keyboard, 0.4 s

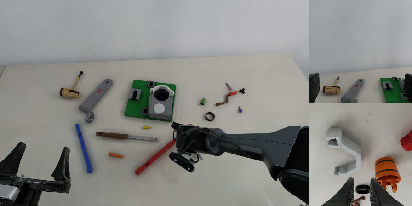R 144 654 301, 28 87 41, -81 -1 58, 21. L -253 446 172, 10 -5 99, 99 3 -10, 100. Camera 714, 0 83 56, 100 0 0

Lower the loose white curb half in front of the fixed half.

R> f5 w1 q1 x1
